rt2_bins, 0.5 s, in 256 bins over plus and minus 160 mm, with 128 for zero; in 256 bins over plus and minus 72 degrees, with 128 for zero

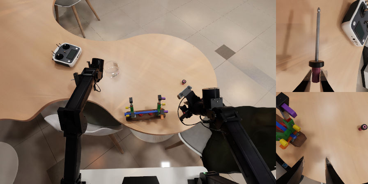R 348 -223 169, 49 37 -79, 60 -80 0, 34. L 601 298 70, 47 48 -74, 79 15 60, 14. Camera 48 6 877, 48 -1 -88, -3 -100 -1

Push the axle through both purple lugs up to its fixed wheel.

0 128 128 128 128 128 128 152 99 114 224 130 127 120 255
